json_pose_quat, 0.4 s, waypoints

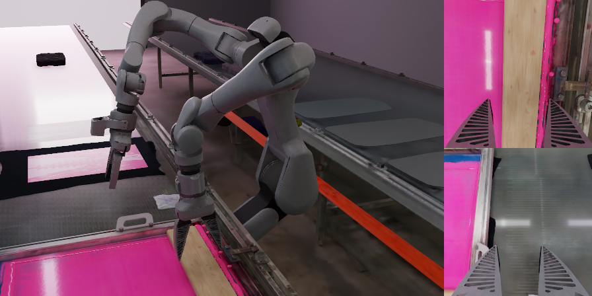R 361 -107 155, 25 0 -97, 0 -100 0, 82. L 183 305 83, -7 4 -100, -100 -3 7, 108. Base. Camera 535 1480 833, -32 -88 -34, -94 34 0
{"right": {"position": [0.361, -0.107, 0.155], "rotation": [0.000, -0.992, 0.000, -0.128], "gripper": 0.082}, "left": {"position": [0.183, 0.305, 0.083], "rotation": [0.010, 0.716, -0.697, -0.041], "gripper": 0.108}, "base": [0.000, 0.000, 0.000]}

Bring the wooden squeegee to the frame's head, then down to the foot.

{"right": {"position": [0.361, -0.109, 0.154], "rotation": [0.000, -0.992, 0.002, -0.127], "gripper": 0.084}, "left": {"position": [0.181, 0.298, 0.082], "rotation": [0.007, 0.702, -0.711, -0.042], "gripper": 0.111}}
